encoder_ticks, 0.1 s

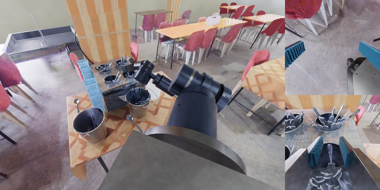R joints 109 -57 89 103 -5 -71 -139, 534 -772 305, 72 -53 -46, -59 -80 0, 29. L joints -44 -90 115 -142 26 67 -16, 334 420 35, 53 0 -85, 0 -100 0, 92. Torso joints 555. Base. Head -67 42. Camera 104 -71 765, 31 -67 -67, -91 -41 -1
3288,1399,3065,3221,1990,1237,465,29,1550,1026,3351,434,2347,2811,1863,92,555,0,0,2048,1291,2525

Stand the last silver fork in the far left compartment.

3286,1408,3070,3221,1994,1238,476,28,1550,1026,3351,434,2347,2811,1863,92,555,0,0,2049,1293,2525
